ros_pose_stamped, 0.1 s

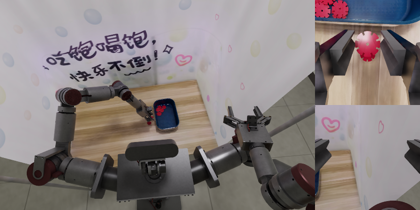R 144 -366 569, 88 -24 -42, -19 -97 17, 82. L 358 -2 93, 3 -34 -94, -99 -11 0, 31. Camera -141 -13 1171, 48 -3 -88, -9 -100 -1
right_pose: {position: {x: 0.1442, y: -0.3660, z: 0.5695}, orientation: {x: 0.841, y: -0.036, z: 0.526, w: 0.121}}
right_gripper: {position: 0.0822}
left_pose: {position: {x: 0.3579, y: -0.0021, z: 0.0934}, orientation: {x: 0.733, y: -0.657, z: 0.130, w: 0.119}}
left_gripper: {position: 0.0309}

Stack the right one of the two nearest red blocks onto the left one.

right_pose: {position: {x: 0.1442, y: -0.3662, z: 0.5695}, orientation: {x: 0.841, y: -0.036, z: 0.526, w: 0.121}}
left_pose: {position: {x: 0.3562, y: 0.0019, z: 0.0596}, orientation: {x: 0.734, y: -0.656, z: 0.128, w: 0.118}}
left_gripper: {position: 0.0299}
